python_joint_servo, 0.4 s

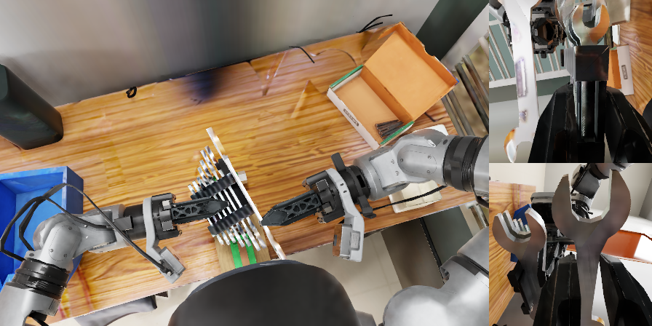R joints -90 -83 112 -21 -49 -30 -57, 167 -39 186, -12 99 -5, -16 3 99, 17. L joints -45 62 -46 2 61 -57 38, 213 15 139, -7 -100 0, 18 -1 -98, 19. Camera 87 15 698, 30 -8 -95, -27 -96 0
right.servo_j([-1.571, -1.454, 1.949, -0.366, -0.851, -0.524, -0.994])
right.gripper.move(0.017)
left.servo_j([-0.783, 1.084, -0.796, 0.038, 1.059, -0.994, 0.668])
left.gripper.move(0.019)

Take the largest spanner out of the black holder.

right.servo_j([-1.602, -1.485, 1.938, -0.388, -0.830, -0.551, -0.985])
right.gripper.move(0.000)
left.servo_j([-0.775, 1.060, -0.811, 0.074, 1.121, -0.991, 0.703])
left.gripper.move(0.000)
